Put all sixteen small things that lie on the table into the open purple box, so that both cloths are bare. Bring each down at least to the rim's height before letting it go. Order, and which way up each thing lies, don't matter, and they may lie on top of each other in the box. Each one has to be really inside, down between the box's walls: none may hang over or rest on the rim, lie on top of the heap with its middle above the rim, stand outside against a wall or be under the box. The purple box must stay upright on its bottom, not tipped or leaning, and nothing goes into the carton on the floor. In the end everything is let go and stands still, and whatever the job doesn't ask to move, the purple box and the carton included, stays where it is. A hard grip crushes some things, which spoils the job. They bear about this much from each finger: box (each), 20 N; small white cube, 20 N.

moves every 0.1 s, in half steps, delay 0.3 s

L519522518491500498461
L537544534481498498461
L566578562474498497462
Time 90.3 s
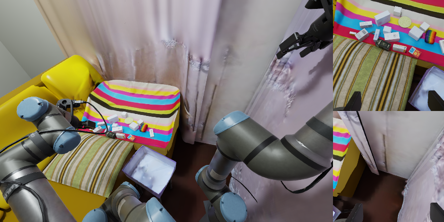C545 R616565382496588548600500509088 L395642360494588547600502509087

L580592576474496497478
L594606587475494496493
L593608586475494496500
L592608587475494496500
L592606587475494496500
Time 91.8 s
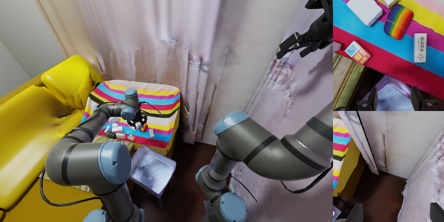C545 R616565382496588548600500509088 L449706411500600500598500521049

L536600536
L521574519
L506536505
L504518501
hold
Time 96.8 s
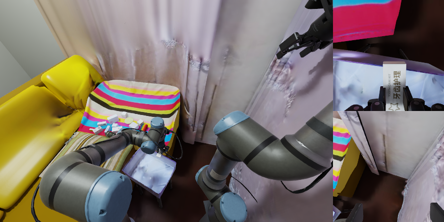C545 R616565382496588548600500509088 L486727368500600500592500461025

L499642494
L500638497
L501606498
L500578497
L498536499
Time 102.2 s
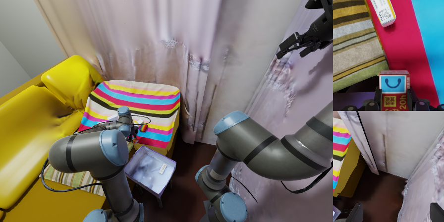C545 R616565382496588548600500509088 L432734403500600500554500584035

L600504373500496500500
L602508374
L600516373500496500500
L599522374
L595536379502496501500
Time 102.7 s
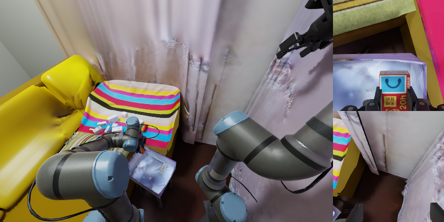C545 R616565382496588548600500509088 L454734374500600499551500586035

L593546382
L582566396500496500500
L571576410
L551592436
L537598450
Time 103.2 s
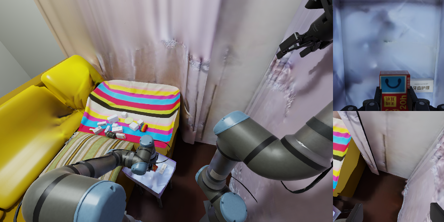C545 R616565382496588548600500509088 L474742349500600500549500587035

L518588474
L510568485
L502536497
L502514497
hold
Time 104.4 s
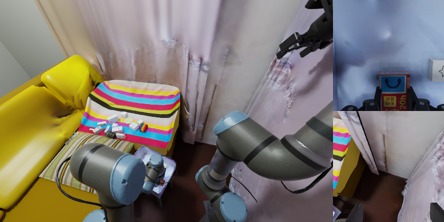C545 R616565382496588548600500509088 L484765336500600500548500587035

L454424548501496498500
L431420568501494498500
L405424591500490500500
L401432597500490500500
L393440604502486501500
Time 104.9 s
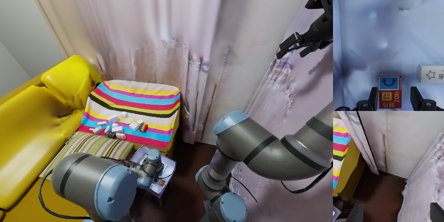C545 R616565382496588548600500509088 L479755341500600500547500588047

L393446604502486501500
L392452605500484500500
L392454605500486500500
L390458604500484500491
L390460604499484502491
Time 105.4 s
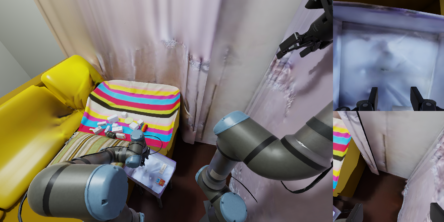C545 R616565382496588548600500509088 L455740364500600500538500592047

L389462606497484500491
L389464606498486499500
L390466604500486500500
L389468606500486500500
L395476601500488500500
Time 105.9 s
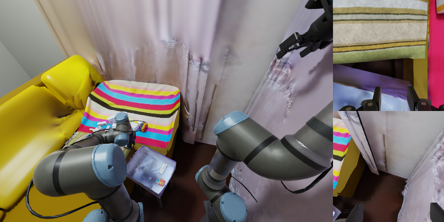C545 R616565382496588548600500509088 L430730389500600500527500596038

L399486593500492500500
L428504566500494500500
L450516544
L479516517
L490506510
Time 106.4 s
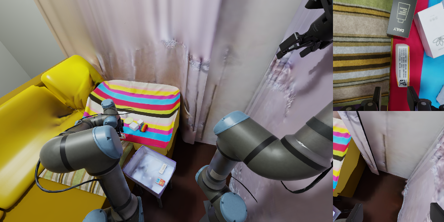C545 R616565382496588548600500509088 L406724412500600501518499598038

hold
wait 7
L500518500500496500500
L500536500500492500500
L500550500500494500500
L500550500
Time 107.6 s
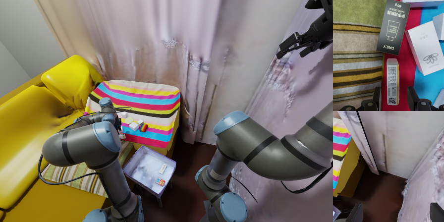C545 R616565382496588548600500509088 L402726416500600500516500599038

L500538500
L500528500
L500514500500500500477
L501508498500500500477
L507482495500502500478
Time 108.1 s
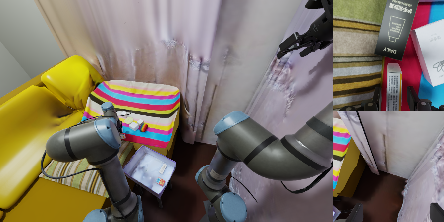C545 R616565382496588548600500509088 L402735416500600500514500599038

L513462490500506500494
L541444471500528500500
L565440457500546500500
L551460464500536500500
L522482485500514500500
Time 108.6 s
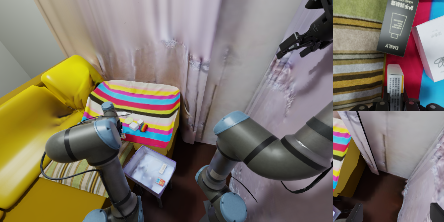C545 R616565382496588548600500509088 L404732415500600500517500599016

hold
hold
L535488474500536500500
L572476447500570500500
L603470428500606500500
L604476426500612500500
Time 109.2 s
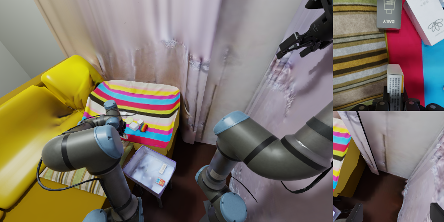C545 R616565382496588548600500509088 L412726409500600499538500592016

L605484425500620500500
L603488424501620498500
L606500423501620498500
L613510421501618498500
L605536428502598501500
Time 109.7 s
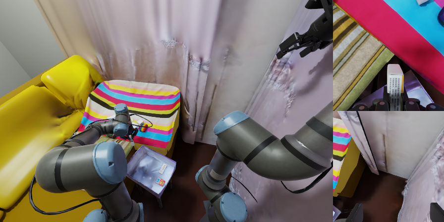C545 R616565382496588548600500509088 L434721393500600499593500536016

L592554435502578501500
L563586455502546501500
L542608469500528500500
L517632488500510500500
L507642495
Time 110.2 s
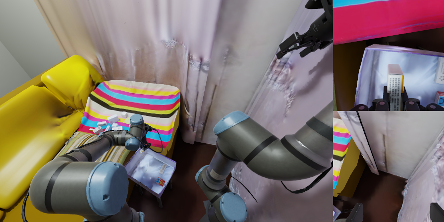C545 R616565382496588548600500509088 L458730376500600500590500455016

L501618498
L501586498
L501538498
L501516498
hold
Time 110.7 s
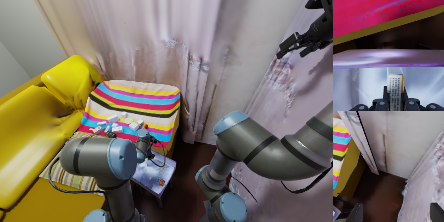C545 R616565382496588548600500509088 L460756375500600500588500452016

hold
hold
L500498500500500500512
L500496500500500500512
L498464503500500500511
L497434508
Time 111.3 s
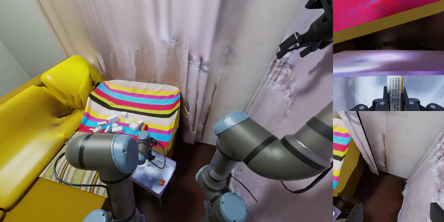C545 R616565382496588548600500509088 L460759374500600500588500452016

L486400527
L477390543
L463394570500502500500
L454408584500504500500
L440434608500506500540
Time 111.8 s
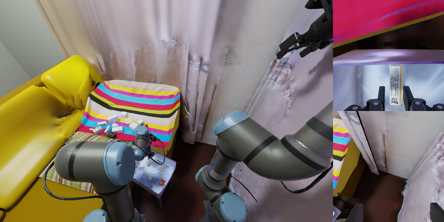C545 R616565382496588548600500509088 L459747377500600500587500452028

L433446620500506500540
L425468634500508500540
L424478636500508500540
L420492641500508500531
L423496640498506499518
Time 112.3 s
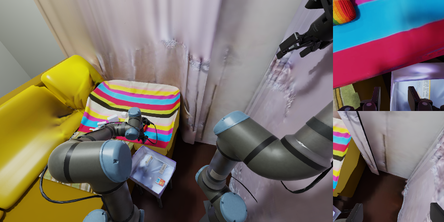C545 R616565382496588548600500509088 L447729400500600500586500448047

L426506633498506499506
L432512622
L450524586499504502500
L467532555
L487524520
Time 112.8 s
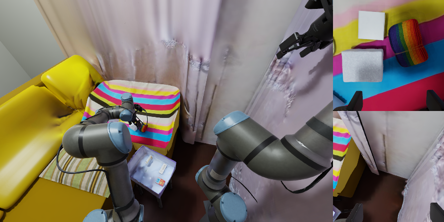C545 R616565382496588548600500509088 L430727431500600500582500443085

L493510509
hold
hold
L499514502
L500528503
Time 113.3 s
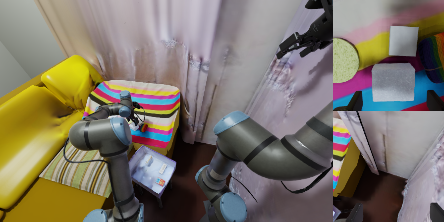C545 R616565382496588548600500509088 L424731441500600500582500442085

L500538500
L500538500
L500530500
L500524500
L500514497500500500468
L501510498500500500468
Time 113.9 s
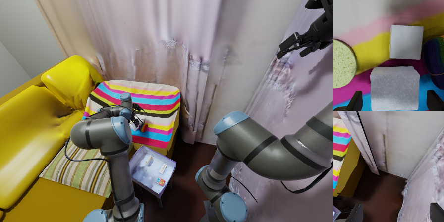C545 R616565382496588548600500509088 L424736441500600500582500442085

L500482500500500500468
L500456500500500500484
L510424485500500500491
L518410474500500500491
L516438477500500500491
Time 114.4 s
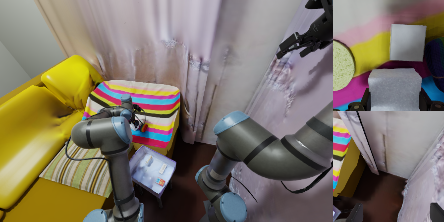C545 R616565382496588548600500509088 L424735441500600500582500442062

L507474491
hold
hold
L526486464500498500490
L548472429
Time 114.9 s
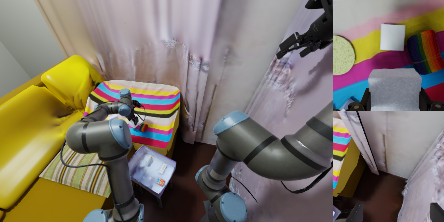C545 R616565382496588548600500509088 L427724438500600500582500442062

L576476387500496500490
L585490376501494498490
L595506363501492498490
L595508363500492500490
L592512364500494500490
L592512364500494500490
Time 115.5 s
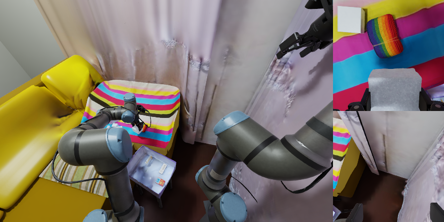C545 R616565382496588548600500509088 L440721417500600500583500445062

L592516364500494500490
L594520365500494500490
L582540379
L574558390502496501490
L550588427
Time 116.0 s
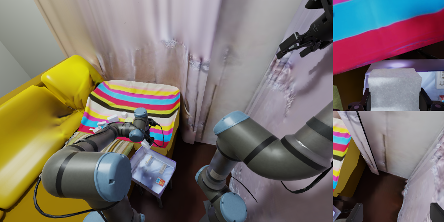C545 R616565382496588548600500509088 L462724385500600499586500449062

L531606454
L510630485
L503640492
L498614499
L500584497
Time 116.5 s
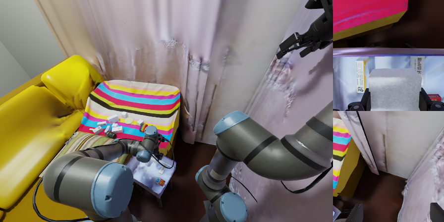C545 R616565382496588548600500509088 L475745366500600500587501451062

L498538499
L498518499
hold
hold
L500498500500500500514
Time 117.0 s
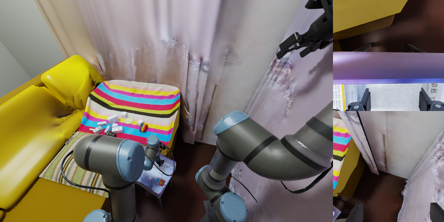C545 R616565382496588548600500509088 L475762366500600500587500451062

L500496500500500500511
L499464502500500500511
L498432506
L490394525501498498500
L484382543
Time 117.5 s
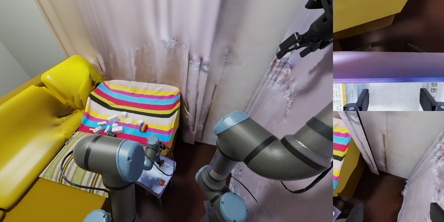C545 R616565382496588548600500509088 L475761366499600500587500451072

L473386570501494498500
L468402586500494500500
L454428614500490500500
L449442630500488500500
L441466647500484500500
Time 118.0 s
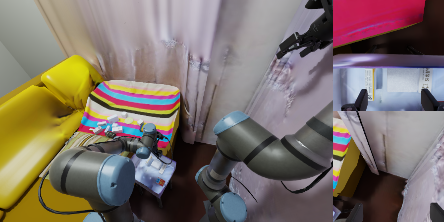C545 R616565382496588548600500509088 L470736377500600500589500454073

L438478653500484500500
L434492655500484500500
L436498653500484500500
L441508647500484500500
L444514639500486500500
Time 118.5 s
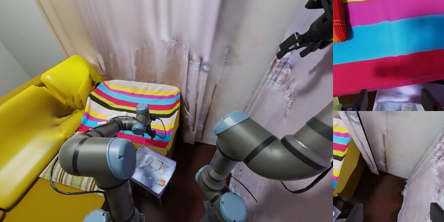C545 R616565382496588548600500509088 L459728407500600500593500463073

L459526597500492500500
L473532563
L490524525
L494510513
hold
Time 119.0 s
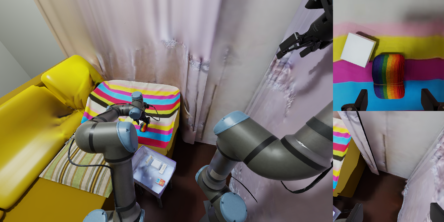C545 R616565382496588548600500509088 L447730436500600500596500472073

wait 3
L500518500498496499500
L500534500498490499500
L501544498500492500500
L501542498
L500534500
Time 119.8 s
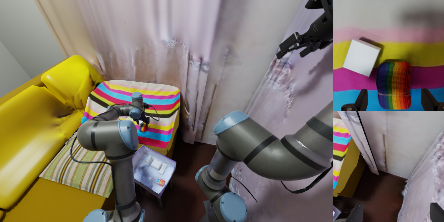C545 R616565382496588548600500509088 L446734439500600500596500474073

L503526500
L501514498499500502471
L501508498499500502470
L501478498500500500471
L503454500498500499487
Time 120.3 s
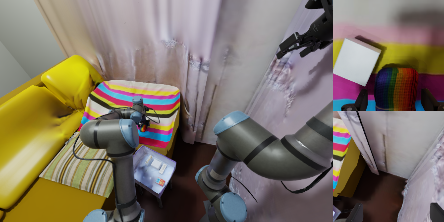C545 R616565382496588548600500509088 L445741439500600500597500476073

L504420485500500500492
L505404474500502500492
L504432475503502500492
L504472488
hold
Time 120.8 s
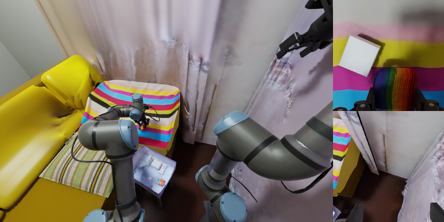C545 R616565382496588548600500509088 L446733437500600499597500476052

L502496501
L502496501
L502496501
L502496501
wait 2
L507482465
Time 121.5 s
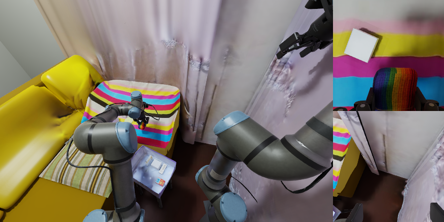C545 R616565382496588548600500509088 L446727435500600500597500475052

L513466429500504500490
L521472379500508500490
L524490359500512500490
L527516343500512500490
L526528345500514500490
L527538343500514500490
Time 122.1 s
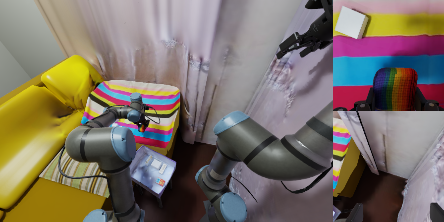C545 R616565382496588548600500509088 L449723420500600500596500472052

L527538343500514500490
L527542343500514500490
L526544345500514500490
L526554347500514500490
L526560350500512500490
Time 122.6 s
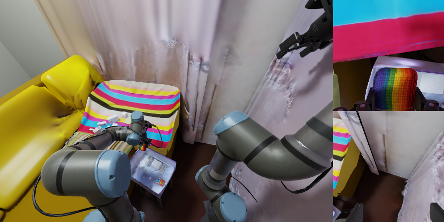C545 R616565382496588548600500509088 L456730380500600500592500461052

L523578368499510502490
L520588384499508502490
L513604416
L509610436
L503596467
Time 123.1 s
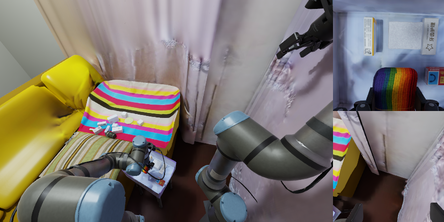C545 R616565382496588548600500509088 L461744350500600500588500453052

L501574483
L500538497
L500518497
hold
hold
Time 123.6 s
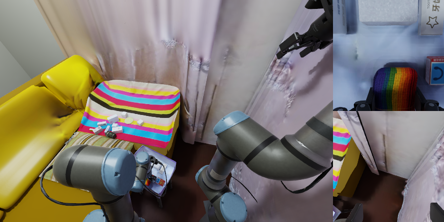C545 R616565382496588548600500509088 L463764340500600500588500452052

hold
L498498499500502500514
L498496499500502500513
L498466506500502500513
L496438512500500500505
L490412545
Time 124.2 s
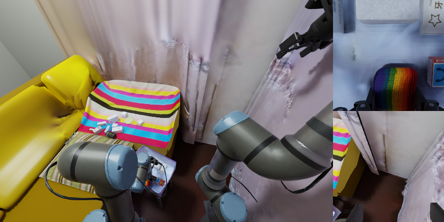C545 R616565382496588548600500509088 L463765340500600500587500451056

L484408566
L476414605500504500500
L471420625
L466438646500506500500
L465448648500506500500
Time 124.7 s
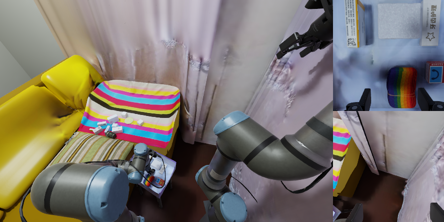C545 R616565382496588548600500509088 L461749349500600500587500451065

L463462654500508500500
L463466657500508500500
L462474658498508499500
L463478657497508500500
L463480657497508500500
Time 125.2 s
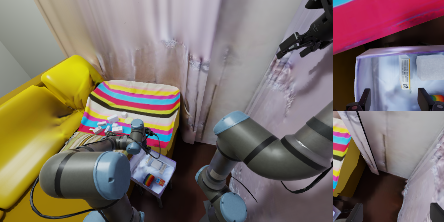C545 R616565382496588548600500509088 L453736382500600501584500446065

L462480658500508500500
L462484658500506500500
L462488658500506500500
L465496651499506502500
L464500642
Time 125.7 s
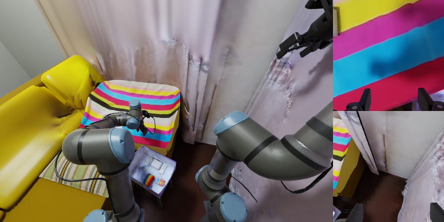C545 R616565382496588548600500509088 L445730420500600500581500441065

L474514601498504499500
L481524569
L492520527
L496510512
L497502498
